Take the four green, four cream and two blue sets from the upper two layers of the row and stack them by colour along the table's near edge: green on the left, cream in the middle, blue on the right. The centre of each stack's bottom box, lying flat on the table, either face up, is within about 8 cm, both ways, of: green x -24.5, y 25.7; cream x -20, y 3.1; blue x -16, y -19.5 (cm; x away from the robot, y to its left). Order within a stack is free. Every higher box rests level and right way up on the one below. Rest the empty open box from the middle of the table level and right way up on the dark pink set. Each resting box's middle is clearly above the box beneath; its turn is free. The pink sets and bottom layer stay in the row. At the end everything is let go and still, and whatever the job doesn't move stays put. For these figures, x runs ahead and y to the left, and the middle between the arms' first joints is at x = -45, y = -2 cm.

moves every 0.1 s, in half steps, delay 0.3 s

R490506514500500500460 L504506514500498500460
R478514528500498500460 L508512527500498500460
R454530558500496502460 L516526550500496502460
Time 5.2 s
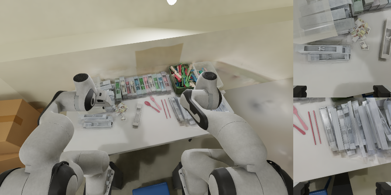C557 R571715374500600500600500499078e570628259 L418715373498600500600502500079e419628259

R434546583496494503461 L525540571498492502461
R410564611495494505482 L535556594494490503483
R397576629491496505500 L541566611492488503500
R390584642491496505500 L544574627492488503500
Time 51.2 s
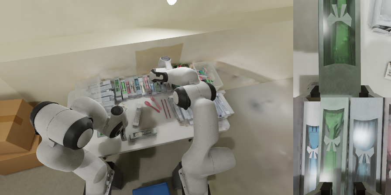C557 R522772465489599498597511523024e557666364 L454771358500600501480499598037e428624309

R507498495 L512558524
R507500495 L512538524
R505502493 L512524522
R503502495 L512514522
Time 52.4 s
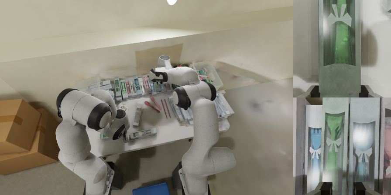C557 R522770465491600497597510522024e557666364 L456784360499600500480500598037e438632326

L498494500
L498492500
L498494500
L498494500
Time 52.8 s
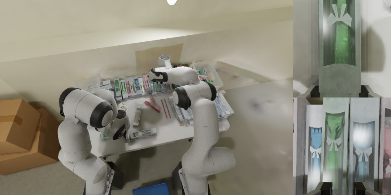C557 R522770465491600498597510522024e557665363 L456785361499600499480500598037e438633328

L498494500
L498494500
L498494500
L500494498
L500494498
L500494498
L500494498
L500494498
L499496496
L497496494
L497498494
L497500494
hold
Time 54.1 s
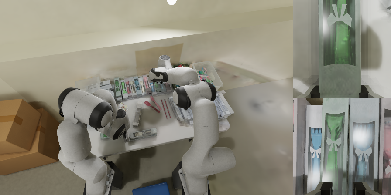C557 R522770465491600498597510522024e557665363 L456784361500600500480500598037e438632327

R498512500
R498526500500502500500
R498536500
R498544502500504500500
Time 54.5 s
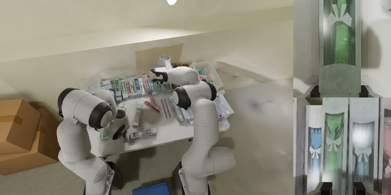C557 R522770465491600498597510522024e557665363 L455784360500600500480500598037e438632327

R499540504
R497532505
R497522507
R497514507
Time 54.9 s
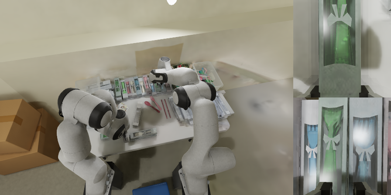C557 R522774464490600498597510521024e557666364 L455784360500600500480500598037e438632327

R497512507
R497512507
R497512507
R497510507
R500510500
R501510492
R503508483
R505508477
R507504477
R508502470
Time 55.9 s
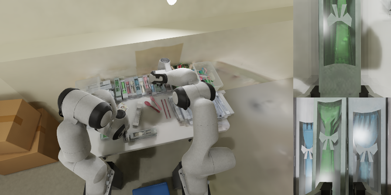C557 R522776464490600498597510520024e557667364 L455784360499600500480500598037e438632327

R509502464
R510500460
R510498458
R511496456
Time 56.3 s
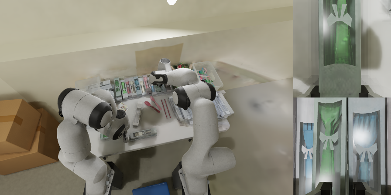C557 R522776464490599500597510520024e557667364 L455784360499600500480500598037e438632327

R512496458
R511496464
R510494470
R508494476
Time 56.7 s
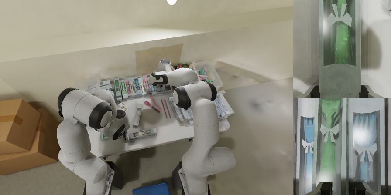C557 R523776461490600500597510521024e557665363 L455784360499600500480500598037e438632327

R509494480
R500500500500500500500
hold
hold
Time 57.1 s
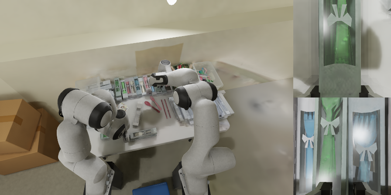C557 R523776459491600499597509521024e557663362 L455784360499600500480500598037e438632327

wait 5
R500480498 L500502500
R502460498498500498500 L500506500
R514454474500500488500 L500506500
R526452447501500478500 L500508500
R536458420503500467540 L500508500500500500525
R537466401504500461540 L500508500500500500525
R534470404505500465536 L500508500500500500524
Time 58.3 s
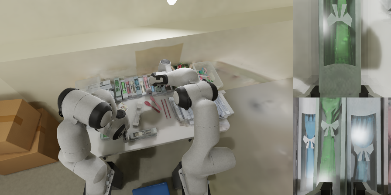C557 R525773459494600500598506521024e556660360 L455784360499600500480500598037e438632327

R531474412505500469515 L500508500500500500506
R523492440505500481505 L500492500
R517510463504500489500 L500476500
R511530482 L500446500
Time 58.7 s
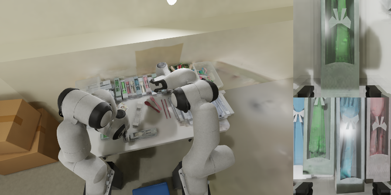C557 R529771448511599501597489520073e553654355 L455784360499600500480500598062e438632327

R507542493 L500414500
R501542508 L500394500
R497540521 L499384496
R493526533 L494398489
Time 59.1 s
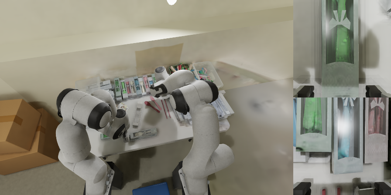C557 R531774442517599503596483520075e551651352 L456782361499600499480501598062e436631324

R489512546 L491418483
R491504544 L491448479
R493500533 L491472481
R495498523 L491488483
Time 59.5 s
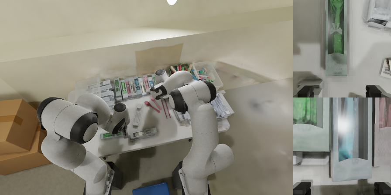C557 R532779443517599503596483520075e550654354 L457767363499600499480501598062e428624309

R498498514 L494496485
R498498512 L494496487
R500498512 L494496489
R500498512 L496496490
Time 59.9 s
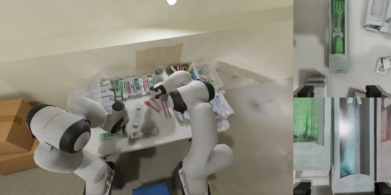C557 R531780446516599504597483520075e550656356 L456764362499600500480500598062e424622302

R499500508 L497494492
R499500504 L499494496
L500494498
hold
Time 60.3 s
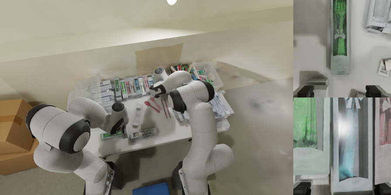C557 R531779447517598504596483520075e550656356 L456764361499600499480501598062e424622302

hold
hold
hold
hold
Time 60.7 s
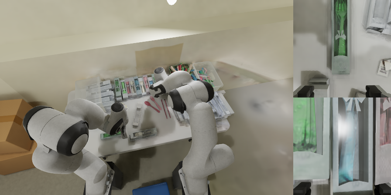C557 R531780447518598503596482520075e549657356 L455763360500600500480500598062e423622300

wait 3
R502498498500500500460
R502498498500500500460
R500498498500500500460
R500498498500500500460
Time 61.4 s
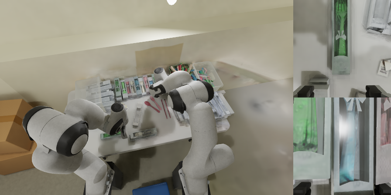C557 R531780447518598504596482520059e549657356 L455763360500600500480500598062e423622300

R500500498500500500460
R500500498500500500460
R501480494
R502462490
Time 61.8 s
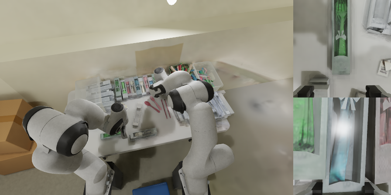C557 R531780447518598504596482520040e549657356 L455763360500600500480500598062e423622300

R500426472500502502490 L503502520500508500508
R499394452500504502490 L504502540500516500508
R485406401498514502490 L506502578500532500506
R473430354499522504490 L507506612498542500500
R462462320499528506490 L513512648498554500500
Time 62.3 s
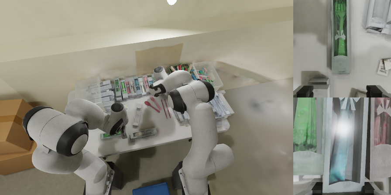C557 R530775447518598504596482520040e550654354 L456763361500600500482500598065e423622301

R457484302499530506490 L518520669496562503500
R461494302501536508490 L528526680497568505500
R468494307501540508490 L537530685497570505500
R481492311503550508490 L550532680497570505500
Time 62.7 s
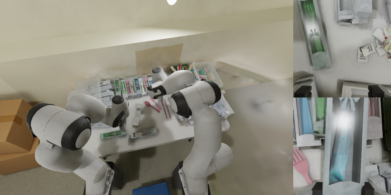C557 R525766427518598500598482507040e550642342 L458759378502600502511498599068e426624308

R489490313503560508490 L562532677497570505500
R502490318504570510490 L579532670496568503500
R509492321504578510490 L590530664498566502500
R519494333504584510490 L603528656498564502500
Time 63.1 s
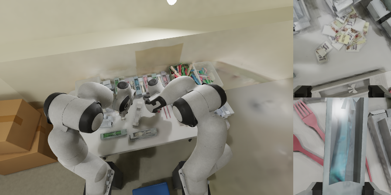C557 R520767403518598497597481488040e550634331 L463759400501600501542499591068e432628321

R524494344504586510490 L608528651501562504500
R526494356504586510490 L617528642501558504500
R528494364504584510490 L622528637501554504500
R524498379504576510490 L628528632501552506500
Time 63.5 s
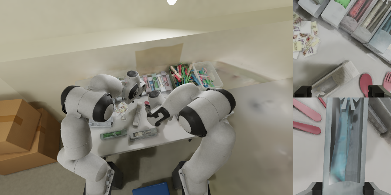C557 R521768378516598492585482451040e553628319 L477760421502600500571499570068e438638336

R522502391505568507490 L630528632503552506500
R515520417505552507490 L625530626503550506500
R511540440505538507490 L620532621505546505500
R505556465503524506490 L597548604505536505500
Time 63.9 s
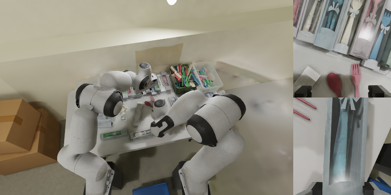C557 R525769357511599487555483418040e558624311 L499760439502600498590499544068e446653348

R501572482501516504490 L575562592505528505500
R499572492500510502490 L543570568505518505500
R495570497500506502490 L520568552507510505500
R494552501 L504550536507504505500
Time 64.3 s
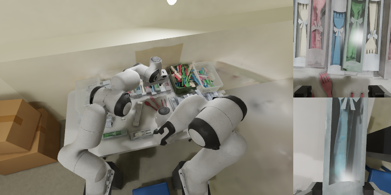C557 R527773350507599487544486411040e557624310 L514761450502600498597498525068e452668356

R491534505 L496530527505502507500
R491518509 L495514521505500507500
R493510509 L495506519507500507500
R493506509 L495508517507500507500
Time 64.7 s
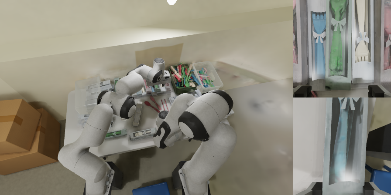C557 R528782348507599487541485410040e551628318 L519770455503600497598498519068e456681360

R495506507 L494512515507500507500
R497506507 L496514511505500505500
R501508506 L499512508
R503506504 L501508504
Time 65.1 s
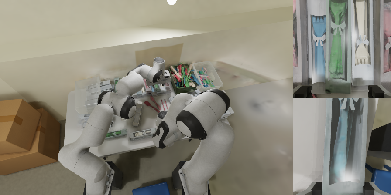C557 R527782349507599487541486410040e549629319 L519769457501600498598499518068e456682360

R503506504 L503504504
hold
hold
L500496498
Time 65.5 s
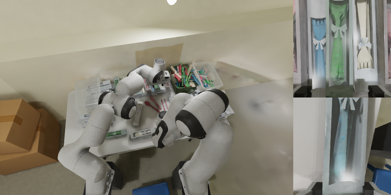C557 R527783349506599487541486410040e549629320 L518771458499600500598501518068e457684361

hold
hold
hold
hold
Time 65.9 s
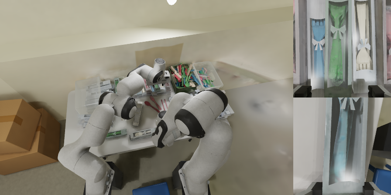C557 R527783350506599487541486410040e548630321 L519771458499600500598501519068e457685361

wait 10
L498496498
R500500498 L495510497
R500502498 L495524495500502500500
L495538497
R500504498 L496550501
R500504498500500500522 L497552507
R500504498500500500522 L500554510
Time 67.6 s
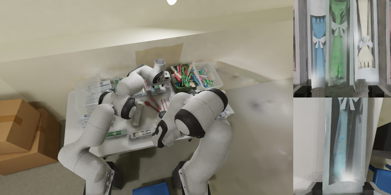C557 R527783350506599487541486410040e548630321 L518773456499600499598501518068e457685361

R502504498500500500522 L500544514
R502504498500500500505 L500532516
R502488498 L501522518
R502474498 L501516518
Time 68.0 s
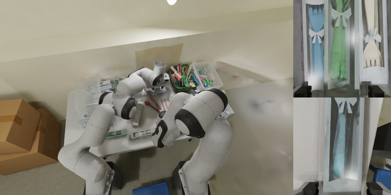C557 R526783350505599488541486410060e548630321 L518777455498600499598502518068e457685361

R502442498 L501514520
R503412495 L501514518
R505394495 L501514518
R507386493 L500512516
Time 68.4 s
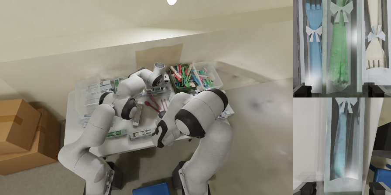C557 R526783350505599488541487410062e549629319 L518779455499600499598502518068e457686361

R513402490 L502508512
R517420489 L503504508
R519450489
R519474491
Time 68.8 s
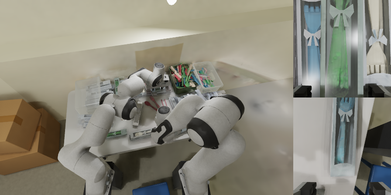C557 R524771351504599486541486410062e558624308 L518780456499600500598501519068e457688361

R519490493501500494500 L501496496
R519496495499500492500 L499496494
R517496495499500492500 L499498494
R516496498499502492500 L499498494
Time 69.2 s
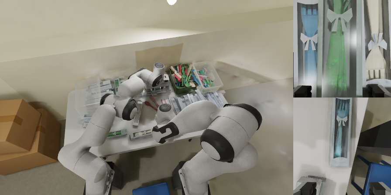C557 R524763350502599487542488410062e565622298 L518781458500600501598500519068e457690362

R512494500 L499498494
R506494501 L499498494
R502494500 L499498494
R500496498 L499498494
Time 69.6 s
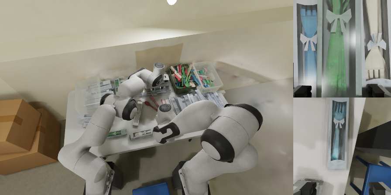C557 R526763349505599486540485410062e566622298 L518781458500600501598500518068e457690362

R498498498 L499498494
L497498494
L497498496
L497496496
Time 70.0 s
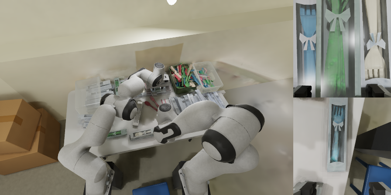C557 R527763350506599487540485410062e567621298 L518781458500600501598500518068e457690362

L498496498
L498496498
L498496498
L498496498
L498496498
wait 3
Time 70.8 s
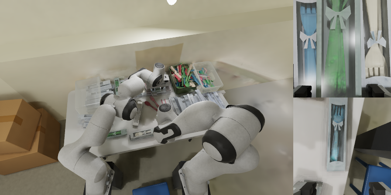C557 R527763349506599487541485410062e567621297 L518781457499600500598501518068e457690362

hold
hold
hold
hold
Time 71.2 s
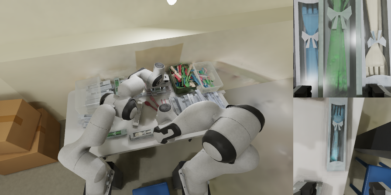C557 R527763349506599487541485410062e567621297 L518780457499600500598501518068e457689361

L502500502500500498460
L502500502500500498460
L502500502500500498460
L502500502500500498463
L502500502500500498463
L502500502500500498463
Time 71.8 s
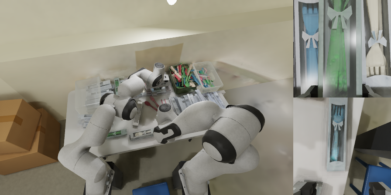C557 R527763349506599487541485410062e567621297 L518780457499600500598501518037e457689361

L502482500
L504462497
L503422491
L503386481
L478378447498492500490
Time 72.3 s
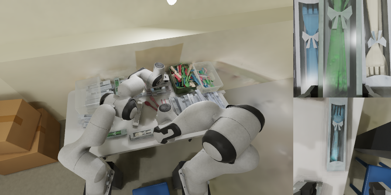C557 R527763349506599487541485410062e567621297 L518779457499600501598501518037e457687361

L454382414496484501490
L418422377494472501490
L393456355496464499490
L374484339498460498490
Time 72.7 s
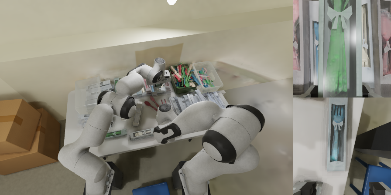C557 R527763349506599487541485410062e567621297 L518763455500600502598500519037e454675358

L365496335498458500490
L367494332498456500490
L372488338500456500490
R499500520502494502460 L378484341502454498490
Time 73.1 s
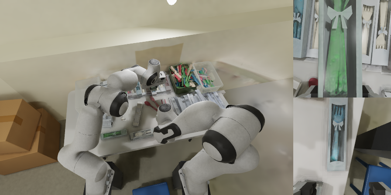C557 R526762349506599487541486410062e567621297 L506758440499600500594500534037e448655349

R496500541502488502460 L383482344504452497490
R492498582504474501460 L387484347504446497490
R488500619504462501477 L390484349504442497490
R480502659505452503500 L394484350504434497490
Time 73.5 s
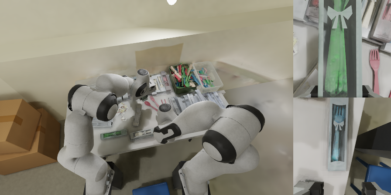C557 R526762350505599488541487410023e566622299 L485759415499600498583502556037e439637334

R476506684503446504500 L398484352506426497490
R469510695502442502500 L412486362506420499490
R462514696502440502500 L424486372506416499490
R451516692502440502500 L440488388506416497490
